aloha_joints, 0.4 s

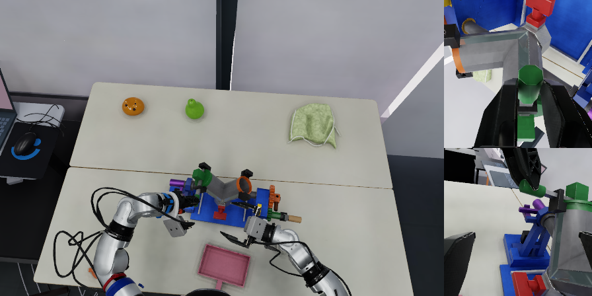R joints -44 -62 35 -17 54 3 32, 291 -25 211, 34 93 -12, 92 -30 24, 81. L joints -78 59 -35 17 6 -55 -71, 332 75 216, 33 -60 -73, -2 77 -64, 16. Camera 39 -18 1109, 47 3 -88, 6 -100 0
[-1.353, 1.036, -0.619, 0.303, 0.096, -0.953, -1.232, 0.19, -0.762, -1.079, 0.607, -0.293, 0.943, 0.050, 0.556, 0.99]

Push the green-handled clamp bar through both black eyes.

[-1.404, 0.972, -0.633, 0.449, 0.141, -1.037, -1.227, 0.00, -0.762, -1.079, 0.607, -0.293, 0.943, 0.050, 0.556, 1.00]
